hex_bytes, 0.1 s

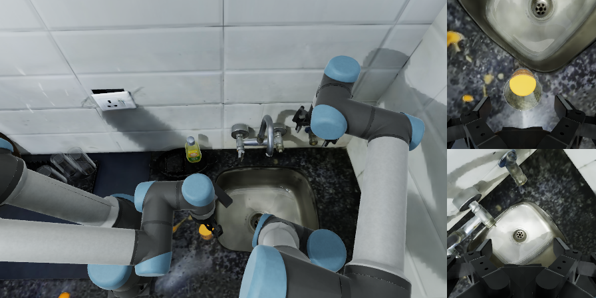R 284 731 488, 2 100 1, 79 -1 -61, 85. L -60 898 259, 0 100 0, 69 0 -72, 85. Camera 1042, 0 86 52, 100 0 0

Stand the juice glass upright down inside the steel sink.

80080080080080080000380180080B800800800003
